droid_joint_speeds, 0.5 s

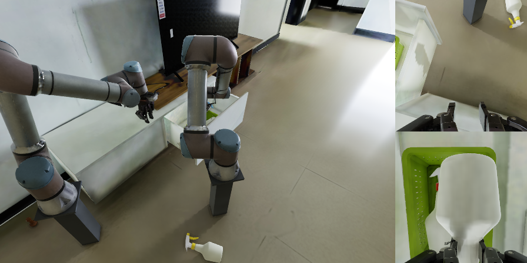R joints 75 -50 112 -159 -96 39, 600 -433 327, 10 -14 -99, 80 60 0, 29. L joints 26 -78 109 -125 -97 -116, 333 -49 541, -8 -9 -99, -80 60 1, 36. Camera -603 -117 1314, 70 -16 -69, -22 -98 0

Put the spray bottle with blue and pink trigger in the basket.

[0.00, 0.12, -0.01, -0.12, 0.00, -0.01, 1.00, 0.00, 0.00, 0.00, 0.00, 0.00, 0.00, 0.59]
